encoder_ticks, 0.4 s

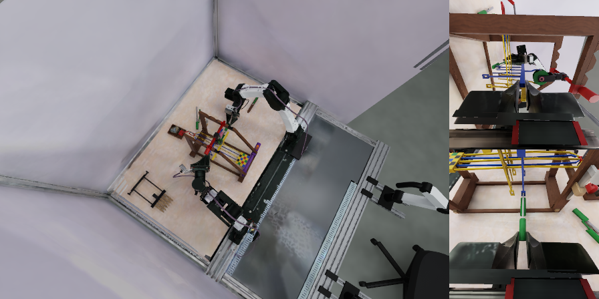R joints 0 127 87 -61 -69 -101, 383 -155 58, -7 94 -33, 100 7 -2, 15. L joints -10 107 35 72 48 -89, 366 96 159, 55 -84 -1, 0 -1 100, 12. Camera 128 300 1298, 15 -24 -96, -84 -54 1
2049,3494,3040,1358,1260,898,15,1939,3268,2445,2863,2600,1031,12

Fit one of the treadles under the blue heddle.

2075,3477,3014,1439,1256,972,0,1942,3269,2448,2861,2600,1032,0
